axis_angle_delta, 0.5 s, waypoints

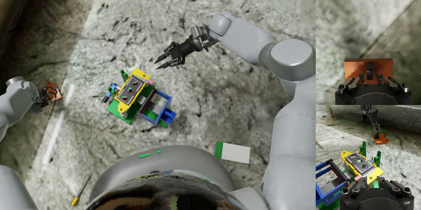R 527 -86 217, -8 80 -60, 99 10 0, 23. L 549 424 35, 25 7 -97, -28 96 0, 24. Camera 115 -5 1261, 24 -5 -97, -20 -98 0

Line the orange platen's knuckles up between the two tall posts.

right position: 0.0 0.0 0.0; gripper: 2.3
left position: 0.0 0.0 -0.1; rotation: -0.97 -0.24 0.00 0.1; gripper: 0.0
